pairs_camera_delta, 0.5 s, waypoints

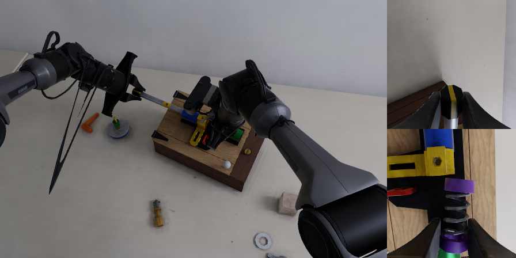R 78 -14 699, 0 24 97, 53 -83 20, 24. L -148 -97 789, 49 19 85, 39 -92 -2, 20. Camera 697, 0 -60 -80

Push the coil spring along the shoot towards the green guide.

R: position x=-5 y=+5 z=-10 rotation rx=-0.5 ry=-5.8 rz=-7.9 grip=-24 | L: position x=+0 y=+0 z=+1 rotation rx=+0.0 ry=-0.3 rz=-0.5 grip=-20
